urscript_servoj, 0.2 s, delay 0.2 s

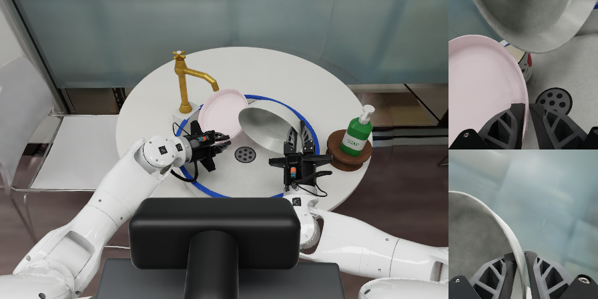R joints -56 -40 12 -100 20 -10 -72, 520 -197 230, 94 -6 32, -18 -92 35, 5. L joints 57 -70 -53 -68 5 1 -33, 598 -16 99, 58 -71 -40, -79 -37 -48, 3. Camera -54 -11 818, 65 0 -76, 1 -100 0
servoj([-0.9713, -0.6978, 0.2053, -1.7494, 0.3430, -0.1807, -1.2534]) # right
rq_move(238) # right
servoj([0.9936, -1.2257, -0.9270, -1.1830, 0.0849, 0.0137, -0.5691]) # left
rq_move(244) # left

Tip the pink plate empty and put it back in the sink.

servoj([-0.9959, -0.7025, 0.2312, -1.7478, 0.3368, -0.1785, -1.2413]) # right
rq_move(255) # right
servoj([0.8928, -1.1911, -0.8296, -1.2580, 0.1694, 0.2974, -0.7345]) # left
rq_move(255) # left
